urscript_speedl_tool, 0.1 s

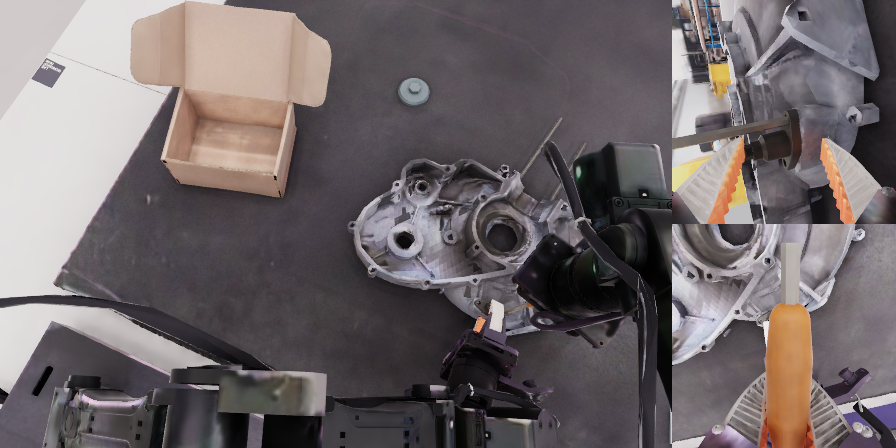R 230 563 105, 0 100 5, 75 3 -66, 18. L 209 695 107, 39 40 83, -17 92 -36, 45. Camera 750, 0 94 33, 100 0 0

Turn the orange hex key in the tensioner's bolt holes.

speedl(in_tool([0.004, 0.004, 0.001, 0.04, -0.04, 0.75]), a=5) # right
rq_move(255) # right
speedl(in_tool([0.000, 0.000, 0.000, 0.00, 0.00, 0.00]), a=5) # left
rq_move(131) # left
